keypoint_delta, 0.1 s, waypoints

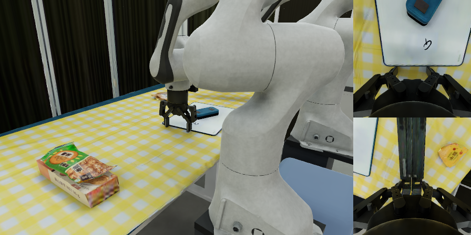R 320 334 1276, 0 100 -1, 17 1 99, 58. L 5 405 894, 0 100 0, 87 0 -49, 85. Camera 412, 0 38 93, 100 0 0

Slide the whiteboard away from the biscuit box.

R501500499506501542493499463 L506500514501500499501500499
